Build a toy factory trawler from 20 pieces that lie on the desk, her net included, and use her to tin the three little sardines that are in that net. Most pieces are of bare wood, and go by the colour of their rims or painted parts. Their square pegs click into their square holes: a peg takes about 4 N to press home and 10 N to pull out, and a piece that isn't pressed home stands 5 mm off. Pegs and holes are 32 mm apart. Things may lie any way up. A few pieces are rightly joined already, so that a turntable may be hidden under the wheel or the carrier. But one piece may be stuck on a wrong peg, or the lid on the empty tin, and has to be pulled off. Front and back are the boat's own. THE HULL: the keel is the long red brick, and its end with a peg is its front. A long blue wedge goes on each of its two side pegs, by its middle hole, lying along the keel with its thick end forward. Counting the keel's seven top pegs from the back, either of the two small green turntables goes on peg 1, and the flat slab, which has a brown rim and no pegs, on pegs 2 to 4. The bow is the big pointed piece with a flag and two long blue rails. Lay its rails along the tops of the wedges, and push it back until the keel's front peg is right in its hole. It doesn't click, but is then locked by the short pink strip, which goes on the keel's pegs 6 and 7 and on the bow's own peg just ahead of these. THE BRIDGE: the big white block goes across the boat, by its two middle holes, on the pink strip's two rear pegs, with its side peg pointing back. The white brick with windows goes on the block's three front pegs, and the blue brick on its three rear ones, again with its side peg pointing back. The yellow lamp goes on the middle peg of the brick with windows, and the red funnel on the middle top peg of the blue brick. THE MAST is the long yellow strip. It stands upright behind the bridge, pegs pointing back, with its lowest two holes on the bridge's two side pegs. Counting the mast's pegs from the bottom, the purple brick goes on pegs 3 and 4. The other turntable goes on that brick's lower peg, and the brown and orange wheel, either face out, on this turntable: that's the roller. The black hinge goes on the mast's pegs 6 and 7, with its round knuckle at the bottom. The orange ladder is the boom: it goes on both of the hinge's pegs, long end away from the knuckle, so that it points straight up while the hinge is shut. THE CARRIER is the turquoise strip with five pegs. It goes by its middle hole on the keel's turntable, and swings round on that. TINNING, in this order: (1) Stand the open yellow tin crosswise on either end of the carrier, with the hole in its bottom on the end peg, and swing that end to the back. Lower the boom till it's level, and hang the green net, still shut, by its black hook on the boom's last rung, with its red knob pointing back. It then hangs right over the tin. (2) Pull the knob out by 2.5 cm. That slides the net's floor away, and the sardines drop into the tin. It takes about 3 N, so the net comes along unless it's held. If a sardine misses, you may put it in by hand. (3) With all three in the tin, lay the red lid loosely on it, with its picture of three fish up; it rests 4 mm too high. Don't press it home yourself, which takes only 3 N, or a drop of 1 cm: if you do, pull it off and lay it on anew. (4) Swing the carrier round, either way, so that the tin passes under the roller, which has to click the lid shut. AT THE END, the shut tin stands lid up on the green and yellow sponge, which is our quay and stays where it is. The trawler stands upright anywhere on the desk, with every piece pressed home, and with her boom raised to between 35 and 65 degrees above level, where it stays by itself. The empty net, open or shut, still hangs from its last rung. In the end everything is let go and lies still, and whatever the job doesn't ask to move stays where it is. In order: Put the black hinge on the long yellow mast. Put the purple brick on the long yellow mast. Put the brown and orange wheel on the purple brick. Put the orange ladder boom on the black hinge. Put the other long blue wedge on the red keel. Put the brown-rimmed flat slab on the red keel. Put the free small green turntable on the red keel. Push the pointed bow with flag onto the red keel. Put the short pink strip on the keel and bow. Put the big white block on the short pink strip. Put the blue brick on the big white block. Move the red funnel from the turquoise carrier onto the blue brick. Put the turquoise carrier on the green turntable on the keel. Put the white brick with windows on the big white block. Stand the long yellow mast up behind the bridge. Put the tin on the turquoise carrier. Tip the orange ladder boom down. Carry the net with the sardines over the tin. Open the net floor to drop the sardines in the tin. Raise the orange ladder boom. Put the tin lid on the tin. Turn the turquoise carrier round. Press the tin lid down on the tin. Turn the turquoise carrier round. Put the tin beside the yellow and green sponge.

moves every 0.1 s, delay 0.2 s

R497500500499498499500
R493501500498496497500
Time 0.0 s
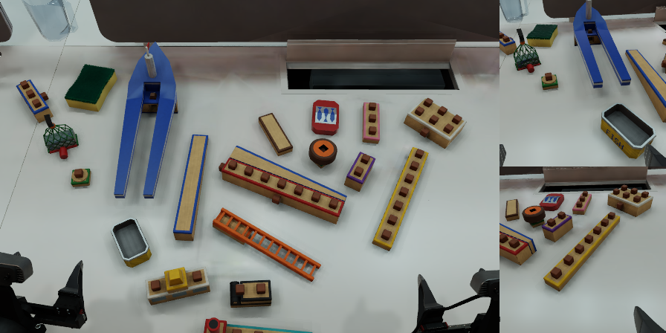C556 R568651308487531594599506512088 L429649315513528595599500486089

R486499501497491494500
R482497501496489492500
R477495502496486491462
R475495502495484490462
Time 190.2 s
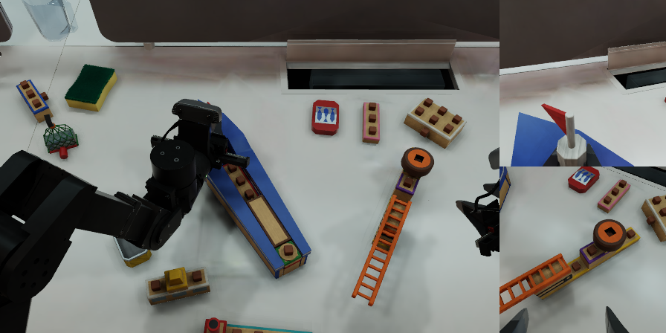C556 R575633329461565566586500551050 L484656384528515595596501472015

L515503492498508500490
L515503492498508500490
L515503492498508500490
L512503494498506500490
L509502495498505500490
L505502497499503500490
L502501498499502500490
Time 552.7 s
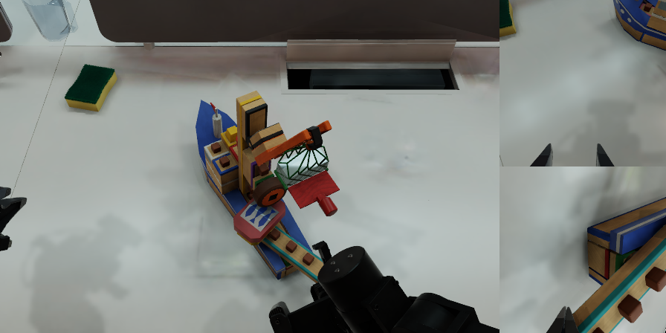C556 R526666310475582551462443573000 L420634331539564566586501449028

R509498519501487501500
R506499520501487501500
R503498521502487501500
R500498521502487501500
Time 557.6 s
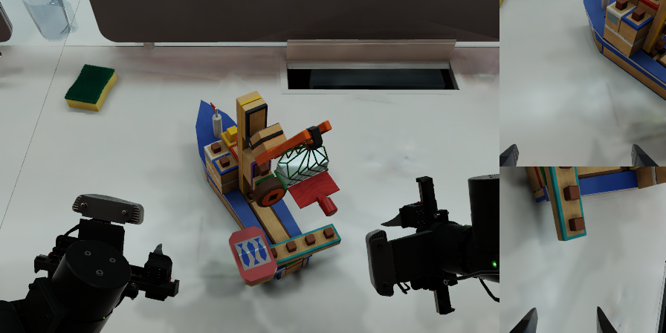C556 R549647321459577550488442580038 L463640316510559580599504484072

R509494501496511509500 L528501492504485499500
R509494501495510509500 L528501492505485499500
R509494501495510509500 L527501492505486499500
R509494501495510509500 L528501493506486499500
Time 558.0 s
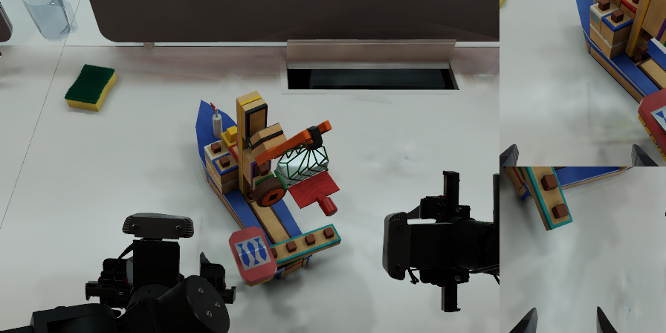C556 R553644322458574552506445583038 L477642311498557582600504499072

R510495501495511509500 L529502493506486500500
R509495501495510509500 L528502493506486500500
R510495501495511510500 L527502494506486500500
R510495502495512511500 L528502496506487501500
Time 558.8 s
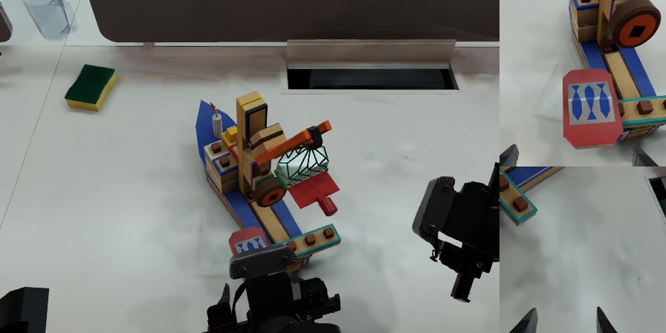C556 R560640324457570557539457582038 L501648306476553581596501528072

R513494504493516514500 L496502512504498503500
R513494504493516514500 L494497511503500502500
R513493504494516514500 L497495507
R513493504494515514500 L499492503503501501500
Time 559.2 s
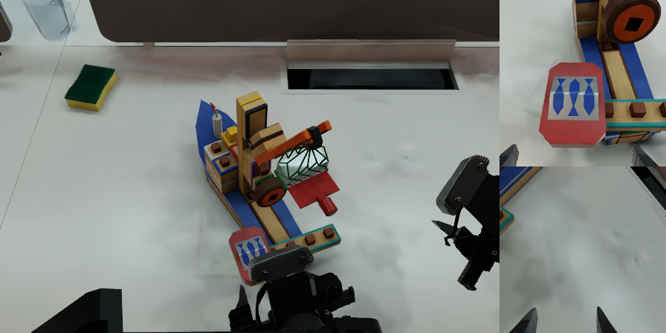C556 R566637326458568561560471574038 L504652308469551580593501536072

R511494504494514512500 L498492503503501502500
R507496502496510509500 L498492503503501502500
R506497501496508508500 L498492503503501502500
R506496502497507508500 L498492503503501502500
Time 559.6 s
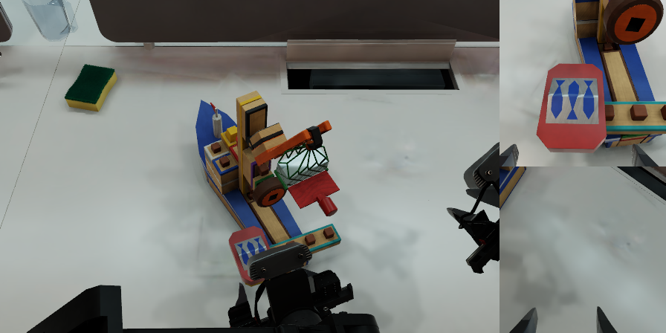C556 R571635328460566564577485563038 L504652309469551580593501536072

R506496502497507508500 L498492503503501502500
R504497501497506507500 L498494502
R503497501497505506500 L498496501
R504497501497505505500 L499498501
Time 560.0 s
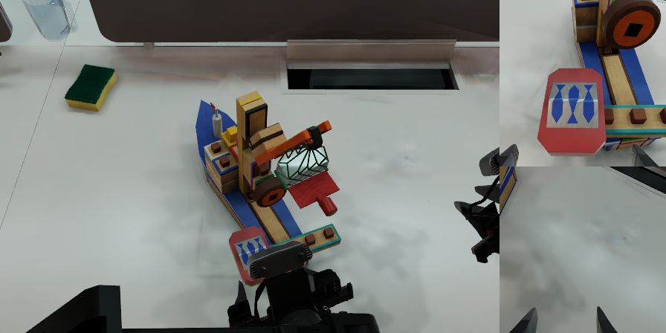C556 R574634329461564566584495555038 L503651309469549581594501535072

R502499499498503503500
R500501498499501500500
R499501498
R499501498
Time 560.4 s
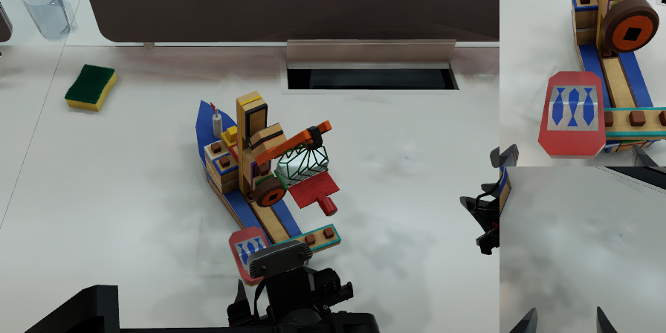C556 R575633330461564566586499551038 L503650310469549581594501535072

R500502498
R500502498
R500502498
R500501498
R500502498
R500502499
hold
L498503505
L495506510499501500500
L494509516
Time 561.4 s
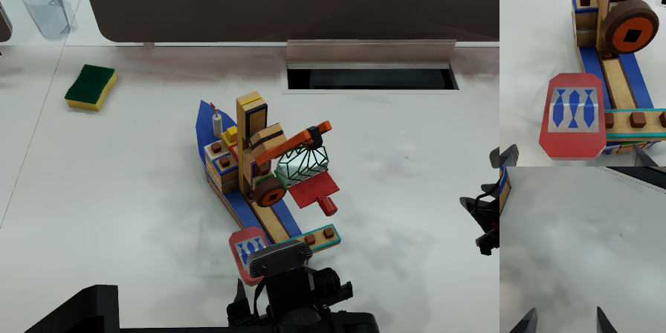C556 R575633330462564566586499551038 L503650310469549582594502535072

L496509517499502498500
L497509515
L499507512
L500505510
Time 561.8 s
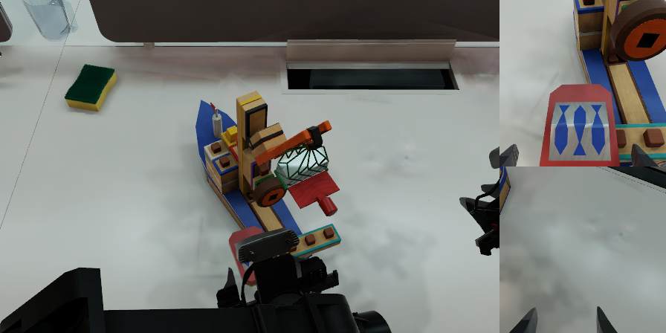C556 R575633330462564566586499551038 L500653315469550581594502534072

L500504509
L500503508
L501503506
L501503505
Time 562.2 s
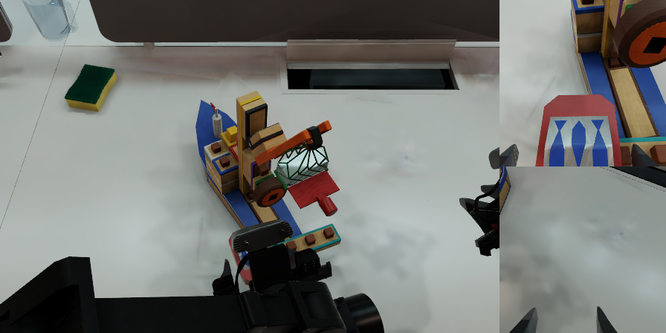C556 R575633329462565566586499551038 L498655319470550581594503533072

L500503506
L501502505
L503501502
L504501499
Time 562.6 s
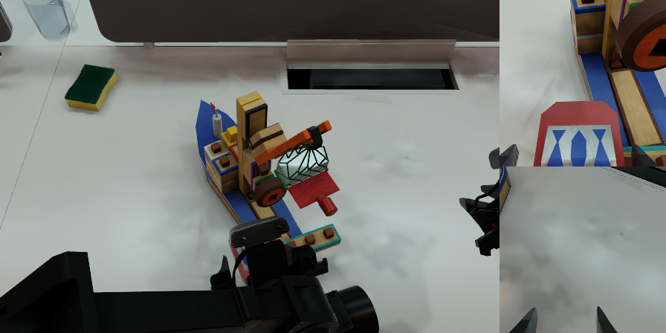C556 R575633329462565566586499551038 L498656321470550581594503533072

L503501499501500499460
L503500499501500499460
L503501499501500499460
L502501499500500499460
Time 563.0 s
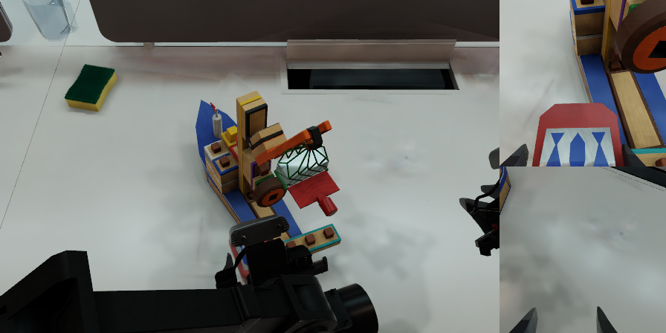C556 R575633329462565566586499551038 L498656321470550581594502533053

L502501499500500500460
L502502499500500500460
L502502499
L502502499
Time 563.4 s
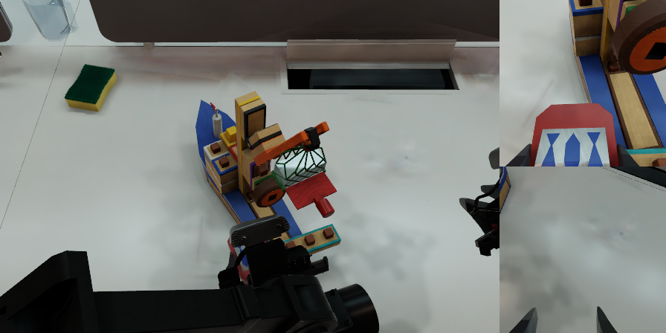C556 R575633329462565566586499551038 L498656321470550581594502533053

L502502499
L502502499
L502502499
L502502499
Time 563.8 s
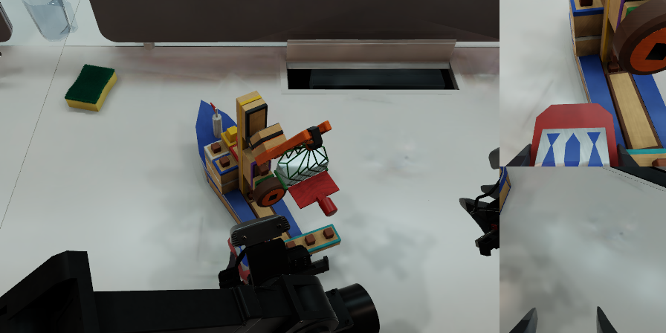C556 R575633329462565566586499551038 L498656321470550581594502533053

L502502499
L502502499
L501502499
hold
hold
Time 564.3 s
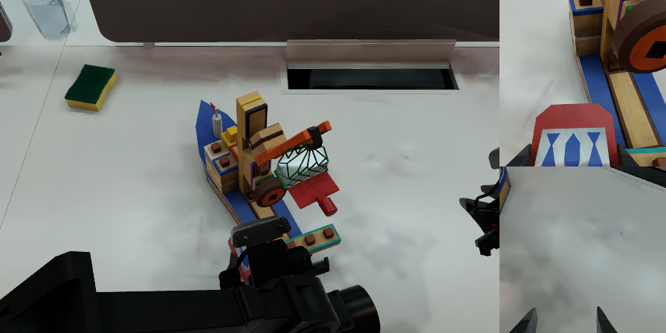C556 R575633329462565566586499551038 L498656321470549582594503533053

hold
L501499500
L501497500
L501494500
L501492499
L501490500
L500487500
L500486501
L500485501
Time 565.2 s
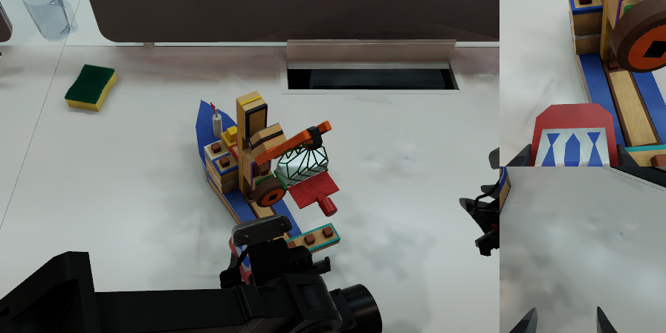C556 R575633329462565566586499551038 L498656321470551581594503533053

L500487501
L499489501
L500491502
L500494502
